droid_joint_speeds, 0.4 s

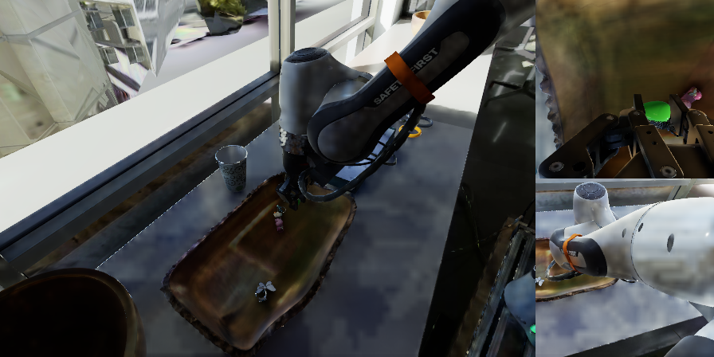R joints 22 10 -2 -131 -2 143 18, 503 182 75, 2 0 -100, -5 100 -1, 29. Camera 203 568 574, 54 -53 -66, -72 -69 -4

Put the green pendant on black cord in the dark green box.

[-0.12, -0.04, -0.11, -0.01, 0.02, -0.03, 0.03, 1.00]
